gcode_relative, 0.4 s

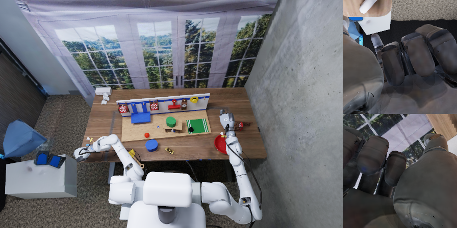R 575 -395 263, 72 -38 -58, -65 -8 -76, 42, tips -59 -132 244, -56 -183 245, -21 -128 155, -1 -126 152, 16 -134 143. L 354 658 63, 17 19 -97, -69 72 2, 39, tips -74 149 217, -74 198 217, -33 154 119, -11 157 116, 4 170 108. Camera -157 -15 1381, 55 0 -83, 1 -100 0

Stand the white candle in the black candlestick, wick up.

T1 G91 G1 X0.0 Y0.0 Z0.0 A0.0 B0.0 C0.0 S43.6
T2 G91 G1 X-13.6 Y-1.0 Z-12.5 A-1.2 B0.4 C7.3 S38.0
